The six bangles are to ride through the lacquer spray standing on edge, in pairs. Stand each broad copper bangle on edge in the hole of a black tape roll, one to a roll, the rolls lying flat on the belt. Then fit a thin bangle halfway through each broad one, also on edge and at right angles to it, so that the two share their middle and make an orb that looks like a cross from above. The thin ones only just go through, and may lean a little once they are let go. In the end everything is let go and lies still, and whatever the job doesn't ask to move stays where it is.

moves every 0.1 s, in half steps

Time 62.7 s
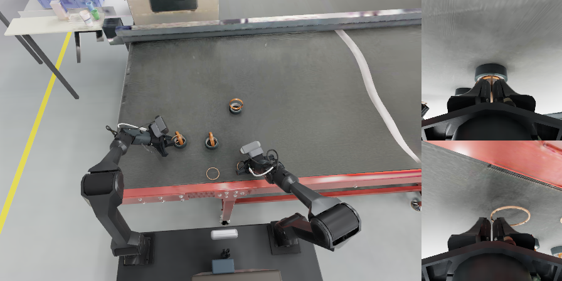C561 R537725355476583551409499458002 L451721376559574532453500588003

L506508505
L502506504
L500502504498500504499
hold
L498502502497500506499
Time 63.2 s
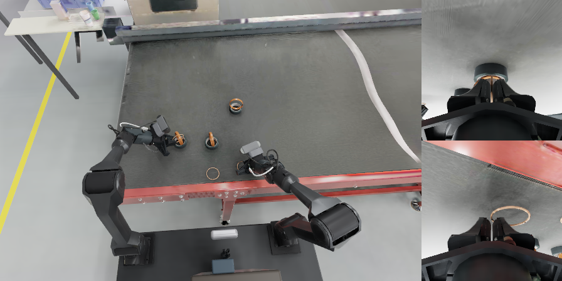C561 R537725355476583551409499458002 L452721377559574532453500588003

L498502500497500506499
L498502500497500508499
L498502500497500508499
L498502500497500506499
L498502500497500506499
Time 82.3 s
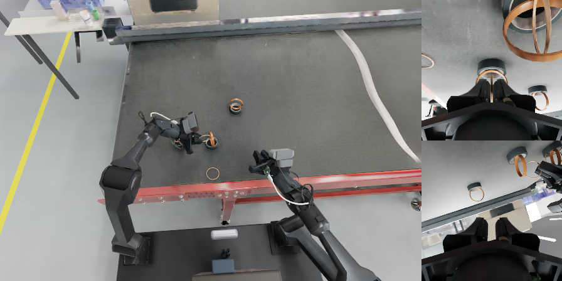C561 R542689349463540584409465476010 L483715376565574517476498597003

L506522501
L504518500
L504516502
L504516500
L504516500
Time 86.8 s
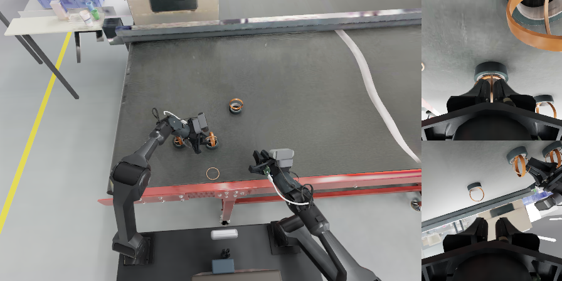C561 R542689349463540584409465476010 L489721377559579515476499597003

L502500502499500506499
hold
L500500502499500506499
L502498502499498506499
L502498502499498506499
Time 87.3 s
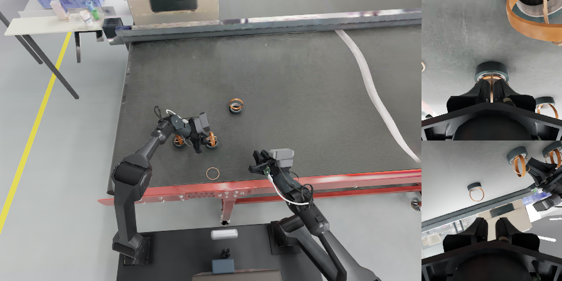C561 R542689349463540584409465476010 L489720377556582514477499597003

L502500502497498506499
hold
L500500504499500506499
hold
L502498502499500506499
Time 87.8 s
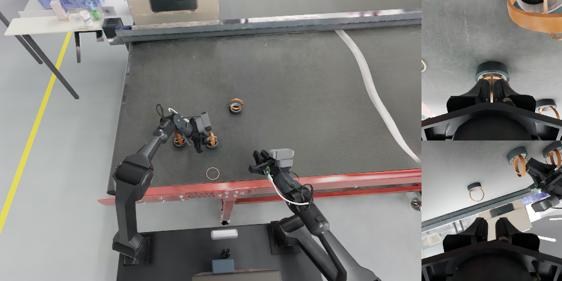C561 R542689349463540584409465476010 L490720377553584513477500597003

hold
L502498502500500504499
L500498502500500504499
L500498502499500506499
L500500502
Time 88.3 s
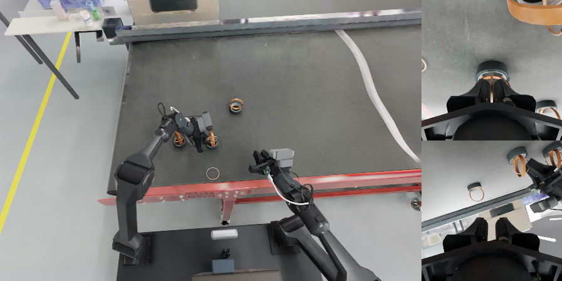C561 R542689349463540584409465476010 L490720377551585512477500597003

hold
hold
hold
hold
hold
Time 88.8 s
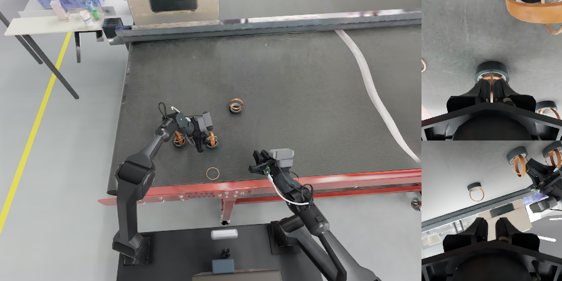C561 R542689349463540584409465476010 L490720377550586512477500597003

hold
hold
L502498500500500500519
L500498500500500500519
L500500500500500500512
hold
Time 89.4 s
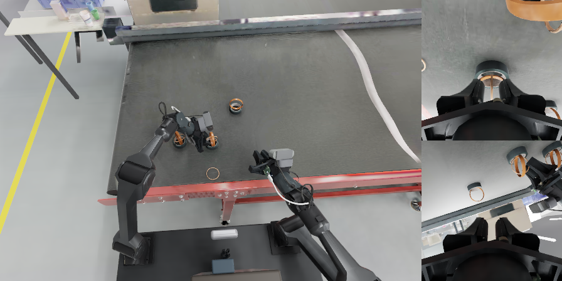C561 R542689349463540584409465476010 L490720377550586512477500597020

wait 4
L494496497
L488492495
L478484494
L469474491
L466462483500492502500
L468454477500484504500
L481468466499470508500
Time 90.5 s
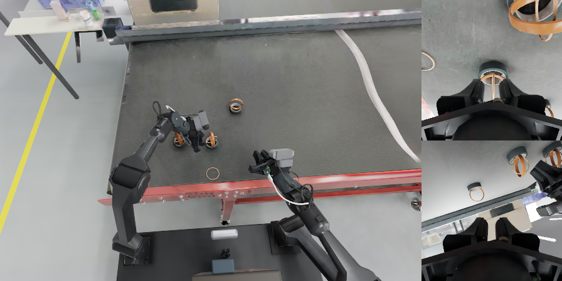C561 R542689349463540584409465476010 L486715375548586513474500597020

L494484461497460508500
L508500457501454506500
L512508459506452505500
L516510457510452501500
L516510455515454495500
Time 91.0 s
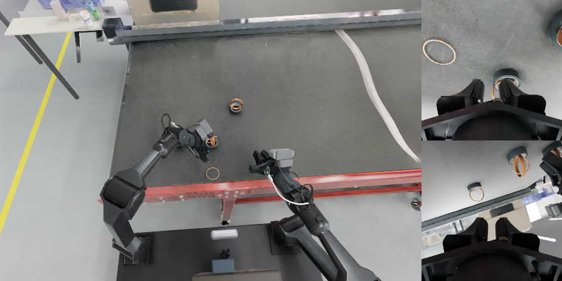C561 R542689349463540584409465476010 L488715362537589526445499583020

L519510454517458490500
L520508456517462486500
L514504477515476489500
L513506485515484489500
L511508487515488489500
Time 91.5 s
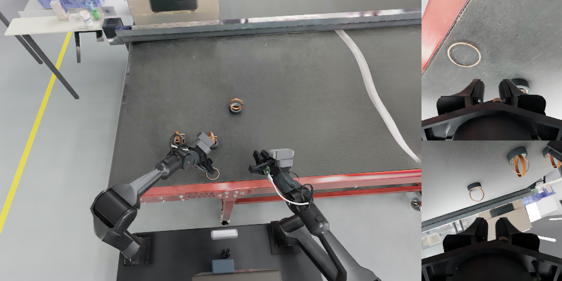C561 R542689349463540584409465476010 L491718351535586537428500569020

L513510487515490489500
L511512493513494491500
L510512501513498493500
L510512505513500495500
L510512505513500495500
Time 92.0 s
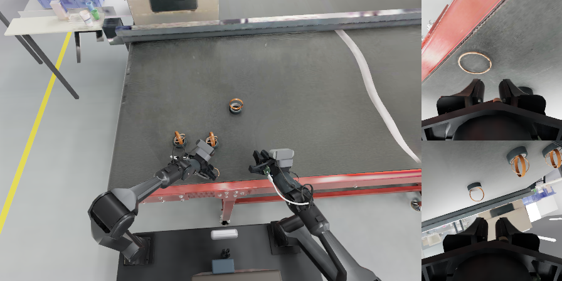C561 R542689349463540584409465476010 L492721347537584541423502564020

L507508507512502497500
L507508509510504499500
L507510511510504499500
L507510511510504499500
L507510511510504499500
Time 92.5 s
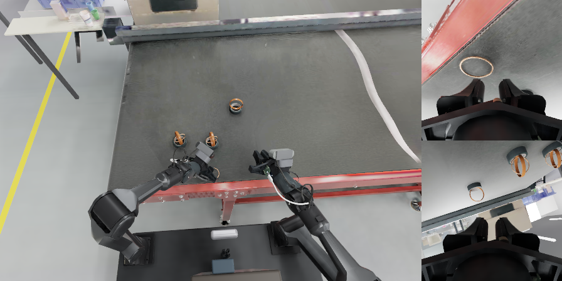C561 R542689349463540584409465476010 L492723346537583542423503563020

L507508513510506501500
L507506513510506501500
L505506513510506501500
L507506513510506501500
L507506513510506501500
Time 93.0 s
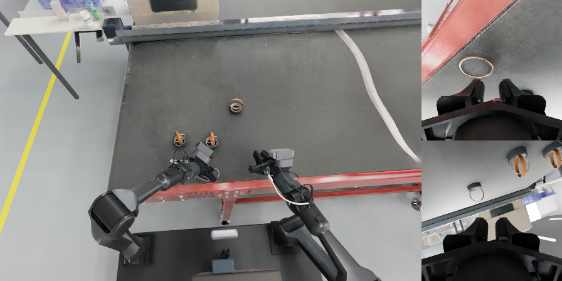C561 R542689349463540584409465476010 L493723347538582543423502564020

L505504511508506501500
L503504506
L502502504
hold
hold
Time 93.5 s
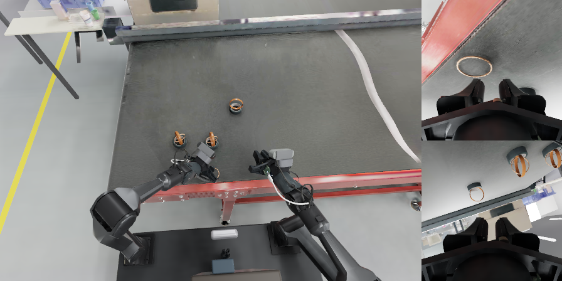C561 R542689349463540584409465476010 L493724348538581544425499566020

hold
hold
L498512500
L498524500
L498532500
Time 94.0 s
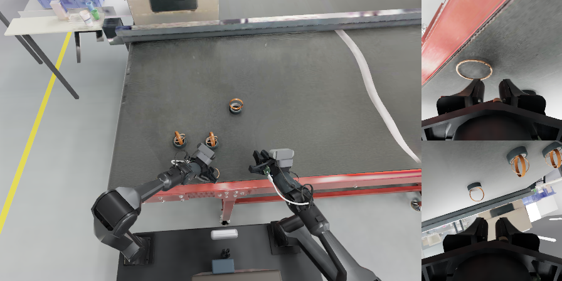C561 R542689349463540584409465476010 L493725347539581544425499566020

L500532502
L500524502
L500518504
L498512502
L496512500
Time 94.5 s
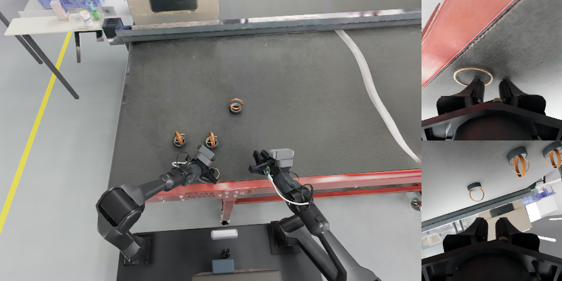C561 R542689349463540584409465476010 L494729348540580545425500566020

L494512495
L494512495
L494512495
L492512495
L494510495496498502481
L494510495496498502481
